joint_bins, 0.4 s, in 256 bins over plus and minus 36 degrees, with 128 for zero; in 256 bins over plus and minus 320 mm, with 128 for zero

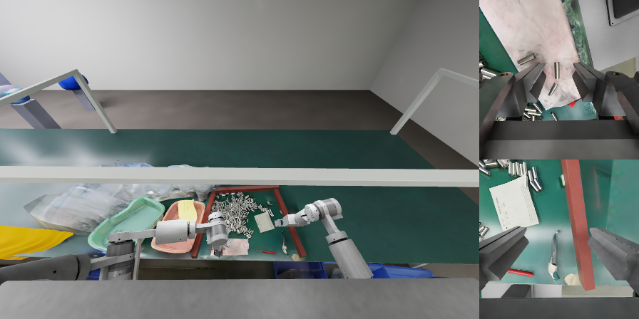R joints 102 -103 -84 -88 -9 80 13, 483 -250 104, 30 0 -96, 1 -100 0, 74. L joints 55 103 -24 -55 -29 75 36, 396 94 22, 0 1 -100, -92 39 0, 37. Torso joints 117. Base. Camera 103 0 966, 72 0 -70, 0 -100 -1

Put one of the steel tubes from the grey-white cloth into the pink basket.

128 128 128 128 128 128 128 255 128 128 128 129 128 128 128 72 128 128 128 128
